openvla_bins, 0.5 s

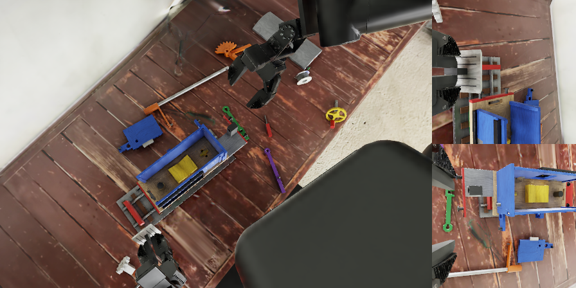R 67 -140 814, -47 47 75, -59 -80 13, 70. L -184 278 791, -47 -39 80, 79 -59 17, 10. Camera 953, 0 -27 -96

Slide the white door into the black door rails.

128 128 128 128 128 128 217 130 107 131 182 87 136 0
